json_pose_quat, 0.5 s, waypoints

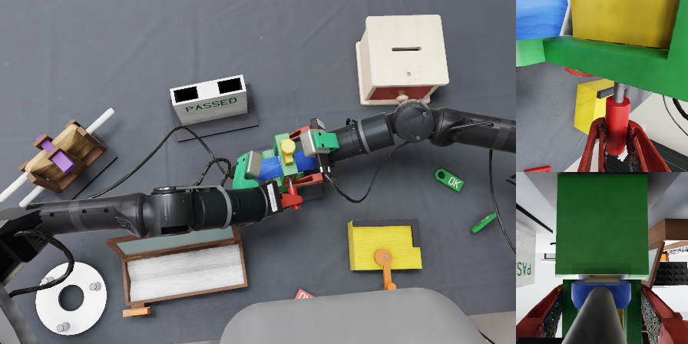R 400 -16 112, -9 90 -42, -100 -10 0, 72. L 319 -10 152, 6 -82 -57, 5 -57 82, 14. Camera 211 64 921, 22 -3 -98, -12 -99 0
{"right": {"position": [0.400, -0.016, 0.112], "rotation": [0.364, -0.624, 0.565, 0.399], "gripper": 0.072}, "left": {"position": [0.319, -0.010, 0.152], "rotation": [0.461, 0.886, 0.038, 0.015], "gripper": 0.014}}

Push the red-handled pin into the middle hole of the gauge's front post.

{"right": {"rotation": [0.364, -0.623, 0.565, 0.400], "gripper": 0.030}, "left": {"position": [0.324, -0.009, 0.151], "rotation": [0.462, 0.886, 0.037, 0.018], "gripper": 0.000}}
